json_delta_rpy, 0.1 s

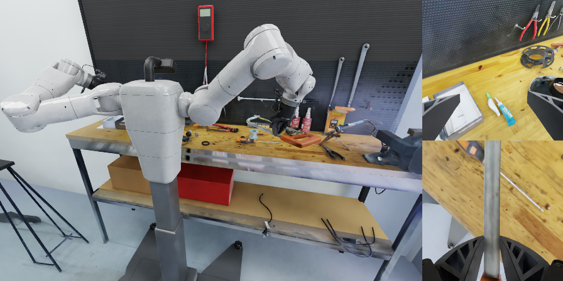R 195 -504 105, 14 20 -97, 67 -74 -5, 17. L 260 394 230, 74 -36 -57, -43 -90 1, 90. Camera -686 -395 443, 89 22 -41, 24 -97 0

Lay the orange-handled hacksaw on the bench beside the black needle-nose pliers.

{"right": {"position": {"x": 1.7, "y": -19.8, "z": -1.6}, "rotation": {"roll": -0.3, "pitch": 0.7, "yaw": -1.5}, "grip": 0.00}}
